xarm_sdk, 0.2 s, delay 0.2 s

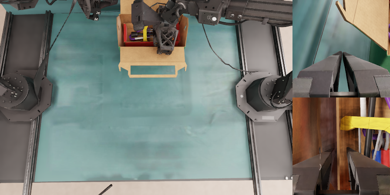R 179 -38 115, -1 26 -97, 100 3 0, 14. L 309 115 164, 19 -87 -46, -98 -22 1, 0. Camera -137 12 681, 19 -2 -98, 0 -100 2
right.set_servo_cartesian([178.6, -37.7, 115.3, -179.7, -15.1, 91.5])
right.set_gripper_position(171)
left.set_servo_cartesian([309.2, 115.2, 164.2, 179.2, -62.9, -76.8])
left.set_gripper_position(0)

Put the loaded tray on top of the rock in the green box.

right.set_servo_cartesian([175.3, -34.7, 192.5, -180.3, -15.9, 92.6])
right.set_gripper_position(182)
left.set_servo_cartesian([309.2, 115.1, 164.3, 179.3, -63.0, -77.0])
